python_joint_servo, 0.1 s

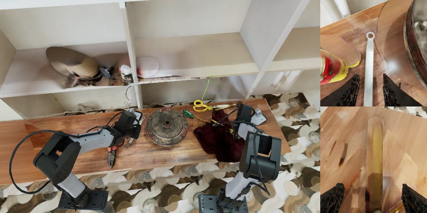R joints -14 99 50 -5 27 37, 369 -484 50, 39 -58 -72, -86 -51 -6, 74. L joints -33 95 46 -1 -8 -11, 349 102 45, 60 -25 -76, -36 -93 2, 32. Camera -128 -43 963, 55 2 -83, 4 -100 -1
right.servo_j([-0.241, 1.728, 0.878, -0.084, 0.475, 0.653])
right.gripper.move(0.074)
left.servo_j([-0.581, 1.665, 0.808, -0.017, -0.131, -0.184])
left.gripper.move(0.032)

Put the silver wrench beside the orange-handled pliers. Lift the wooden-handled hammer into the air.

right.servo_j([-0.241, 1.779, 0.899, -0.137, 0.484, 0.657])
right.gripper.move(0.073)
left.servo_j([-0.577, 1.727, 0.812, -0.061, -0.129, -0.181])
